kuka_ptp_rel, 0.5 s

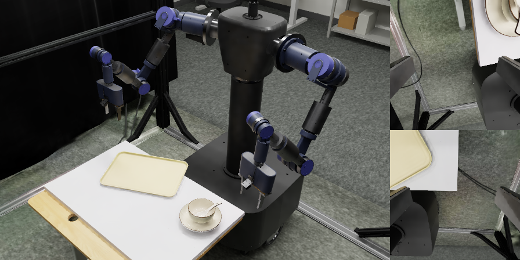R joints 119 -69 -67 -104 14 138 -5, 423 -474 199, 2 1 -100, 0 -100 -1, 90. L joints 57 86 -85 -107 -13 132 -15, 449 398 195, 9 -5 -100, -22 -98 3, 90. Camera 1499 1040 1343, -62 -55 -56, -67 75 0

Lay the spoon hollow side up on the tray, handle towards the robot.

L: PTP_REL {A1 0.01, A2 5.96, A3 15.11, A4 6.51, A5 -0.11, A6 -14.38, A7 6.68}
